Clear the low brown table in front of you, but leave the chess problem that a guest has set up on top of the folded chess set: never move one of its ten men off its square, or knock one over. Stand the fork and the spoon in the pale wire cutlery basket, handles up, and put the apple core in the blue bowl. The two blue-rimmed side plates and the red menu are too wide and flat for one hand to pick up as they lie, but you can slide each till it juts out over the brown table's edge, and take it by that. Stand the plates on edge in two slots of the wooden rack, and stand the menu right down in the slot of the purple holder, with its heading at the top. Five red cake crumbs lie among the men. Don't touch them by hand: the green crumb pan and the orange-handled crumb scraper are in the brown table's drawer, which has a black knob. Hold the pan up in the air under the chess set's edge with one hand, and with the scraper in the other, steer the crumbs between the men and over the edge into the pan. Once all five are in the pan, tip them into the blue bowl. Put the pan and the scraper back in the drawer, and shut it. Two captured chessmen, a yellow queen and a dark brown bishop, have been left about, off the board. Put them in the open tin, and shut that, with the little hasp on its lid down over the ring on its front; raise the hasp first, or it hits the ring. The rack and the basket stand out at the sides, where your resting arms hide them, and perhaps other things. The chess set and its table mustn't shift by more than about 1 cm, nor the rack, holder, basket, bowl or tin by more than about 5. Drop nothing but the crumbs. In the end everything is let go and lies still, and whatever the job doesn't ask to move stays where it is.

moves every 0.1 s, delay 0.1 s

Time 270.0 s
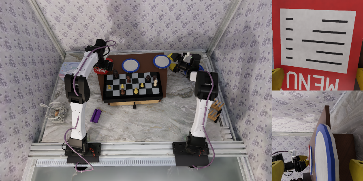C560 R554712438417512555514599500079 L440713421493595532598512484087

L485498491498499503500
L488498491498499503500
L488498491498499503500
L488498491498498503500
L488498491498498503500
L489498491498498503500
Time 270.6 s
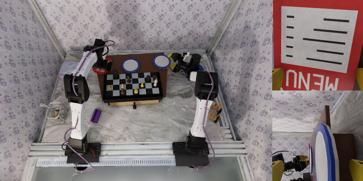C560 R554712438417512555514599500079 L438713421493595531598512484087

L491498493499499503500
L495498495
L498498497
hold
hold
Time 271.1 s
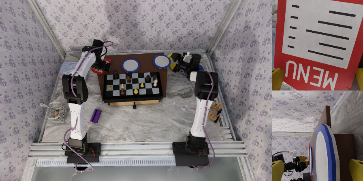C560 R554712438417512555514599500080 L436713419491595530598515485087

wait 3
L502499500
L502499500
L502499500
L502499500
L502499500
hold
R501500500500500500460 L508487499
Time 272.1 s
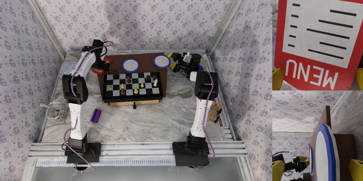C560 R554712438417512555514599500080 L435713419490595530598515485087

R500500500500500500460 L514475498
R506492500499501501460 L511464507507494495500
R511483500499501501460 L509458521516489490500
R520466500499502500469 L504464528522483484500
R529450500499503499492 L502463535528479480500
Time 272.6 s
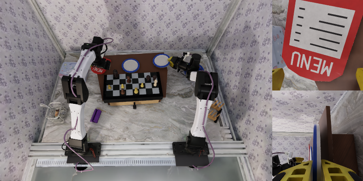C560 R554711438417512555514599499008 L437705418490594532599514490087

R546435495502509494492 L501462540533477476500
R561422488506516488492 L499461545536477473500
R570420478508521482492 L499461546537478471500
R572429469506524478492 L500459546538479469500
R570452457501525475492 L501457542538480467500
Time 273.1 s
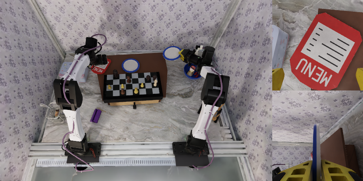C560 R572690437429517568525597501008 L433700423495584554598493519087

R568473448495525474492 L500455538539481466500
R565489439490524472492 L499455531539483465500
R563494432488523470492 L497454526539485464500
R557499423485520469492 L497455518539487462500
R553502417483518468492 L497456513539488462500
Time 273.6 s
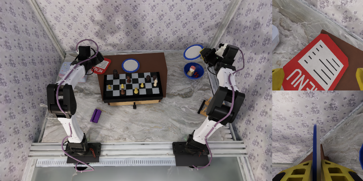C560 R598675420463536585555583489008 L430699425502566575581455537087

R546509412479515468492 L497459502538490460500
R541516408476513469492 L498460495538492460500
R534523404472510471492 L498465481537494459500
R530527401469508473492 L499466472536496459500
R523529399466505476492 L502469468533499462500
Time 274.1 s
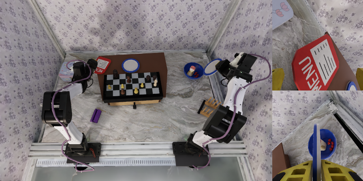C560 R617674392499562579578550462008 L426705414508544589546419536087

R518529397464503479492 L504469469531501466500
R511529397463501483492 L506470486528503477500
R506528398462500486492 L506473500525504485500
R499523424471499492492 L506479513522504492500
R493517450481498497492 L505496514516504495500
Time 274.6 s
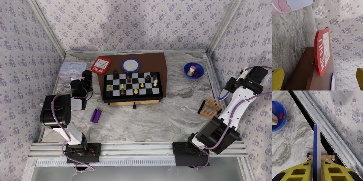C560 R626680360522583551584511447008 L425710402513525596517404523087

R491512470489499500492 L505495510512504497500
R491509479493500501492 L505486508512504498500
R491507481495501502492 L505477507513504498500
R491506483496501502492 L504479506512504499500
R493504485497501502492 L505482505511504499500
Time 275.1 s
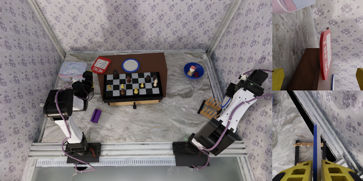C560 R625683354523588542586503448008 L425713404513522597514403520087

R495501490 L505484505510504499500
R498501496 L504485505509503499500
R499502499 L502486504508502499500
L501485504507501500500
L500487503506500500500
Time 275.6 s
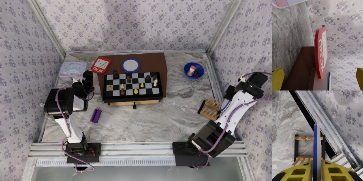C560 R624684351522589540585502448008 L426711405516517597514402515087

L500491503504500500500
L500495502
L499498502
hold
hold
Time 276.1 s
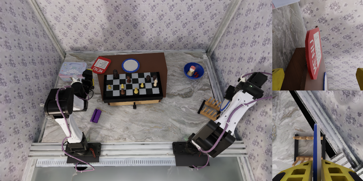C560 R624684351522589540585502448008 L426709405517512598513401510087

hold
R501502501 L501500504
R501505500501501500492 L502501506
R502507500 L503503507
R503506501 L503504507
R504503503503501497492 L502504507
R505501504504501496492 L501504507
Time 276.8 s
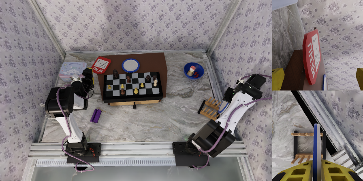C560 R623688349520591537585503447008 L426708408517511598514401509087

R505501504504501496492 L501504507
R505501505504501496492 L501506507
R506500505504501497492 L501506507497500500500
R506501505503501497492 L501507507497500500500
R506501505503501497492 L501508507496500500500
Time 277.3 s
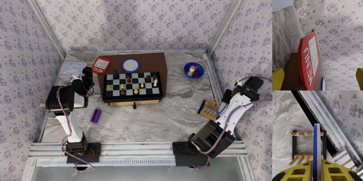C560 R623691349520591537585503447008 L425707411517509598514401507087

R505502505503501497492 L502510506495500500500
R505503505503501497492 L503511506495500500500
R505502505504501497492 L503511507495500500500
R505501505504501496492 L502512506495500500500
R505501505504501496492 L502512507495500500500
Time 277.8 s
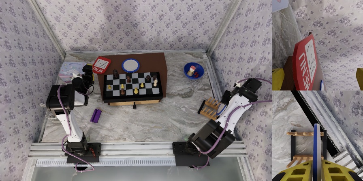C560 R623694349520591537585503447008 L425706414517508598514401506087

R505501505504501496492 L502511507495500500500
R506501506503501497492 L502511507494500500500
R505501506503501497492 L502511506494500500500
R505502507503500497492 L503512506494500500500
R504503507503500497492 L503513506494500500500
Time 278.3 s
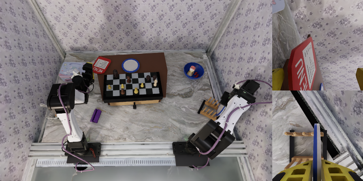C560 R623697349520590538585503447008 L425706417517508598514401506087

R504504506503500497492 L503513506494500500500
R504503507503500497492 L503512507494500500500
R504502506503500497492 L503511506495500500500
R504502507503500497492 L503511507495500500500
R505503506504500497492 L503512507495500500500
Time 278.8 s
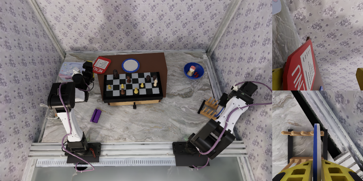C560 R623701349520591537585503447008 L425706420517508598514401506087

R504503506503500497492 L504511507495500500500
R504503507503500497492 L504511504495500500500
R504501507504500497492 L504512501494500500500
R505502507504501497492 L504513500494500500500
R504503507503501497492 L504512500494500500500
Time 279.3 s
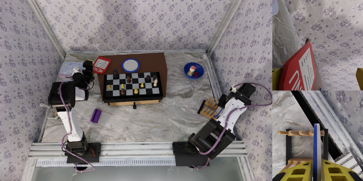C560 R623704349520591537585503447008 L425706422517508598514401506087

R504502507504500497492 L504511500495500500500
R505502507504500497492 L503509500496500500500
R505503506503501497492 L502506500
R504502507503500497492 L500503500
R504502507503500497492
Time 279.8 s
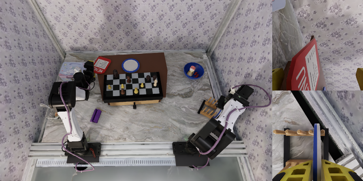C560 R623707349520590537585503447008 L426708422518512598513401510087

R504504507503501497492
R503506506503500498492
R503507504
R501509502
R500500500 L500500500
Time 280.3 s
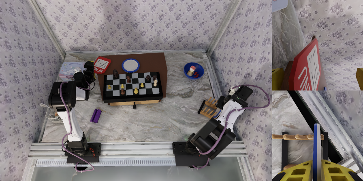C560 R624708350523589540585502447008 L426709422517513598513401511087

hold
hold
hold
hold
hold
R501500500499500500518 L500498500500500500460
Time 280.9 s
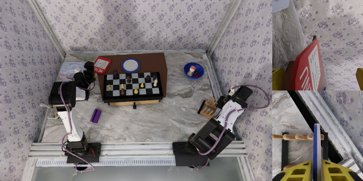C560 R624708350523589540585502447008 L426709422517513598513402511087

R501500500499500500518 L500499500500500500460
R501500500499500500515 L500499500500500500460
L500499500500500500460
L500499500500500500461
L500499500500500500481
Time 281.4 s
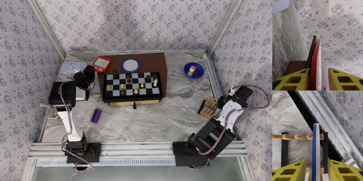C560 R624709350523589540584502447025 L426709422517513598513402511012

L500499500500500500495
L500499500500500500495
R500498501 L500499500500500500495
R498484499 L497492499
R497471497 L493485499
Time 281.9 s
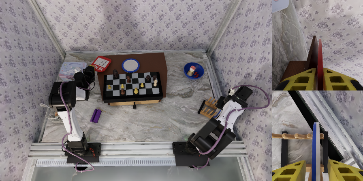C560 R624709349522589539585502447025 L426709422517513598513402511005

R496460499 L489468494499499502495
R494456500501499500500 L487452489499499503495
R487463520500493500540 L479433486500497513495
R482471539500489500540 L473422484501495522495
R472484559500484501540 L472424480499495531495
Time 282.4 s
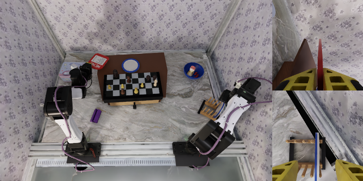C560 R624692354523587542587501450054 L423696419515516598519403513005

R469492566499484502523 L472430475495494537495
R465494565500486501513 L477447467490495540495
R462492565501487500500 L483460461485496541495
R456493562502487500500 L490478456480500540495
R453494561503488500500 L495489453476503539495
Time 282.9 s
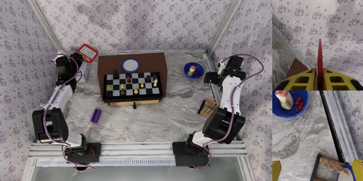C560 R609688381510588546597502476087 L416668410502522598557419517005

R448497557503488500500 L502504451473507536495
R445498555503489500500 L509514449471510534495
R441500551504489500500 L515525447470514530495
R438500549504490500500 L516530446469517527495
R435502545504490501500 L516533444469519524495
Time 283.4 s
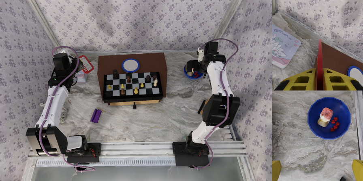C560 R586688403499588548600502498087 L419669395498551586586456528005

R432502544505490501500 L517533442469520522495
R455501530504494501500 L518533439469522520495
R478500518504499500500 L517532436468523517495
R497497510504503500500 L514531433468523515495
R502496509504504500500 L513531430468523514495
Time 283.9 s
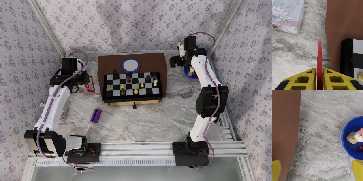C560 R565690413492588547599502513087 L427682376502580560598487513005

R502496509504503501500 L511530426466524512495
R501496509504503501500 L509528423465524511495
R501496508504503500500 L505525426466522509495
R501497506503502500500 L505523429467521508495
R501499504 L502524445475514506495
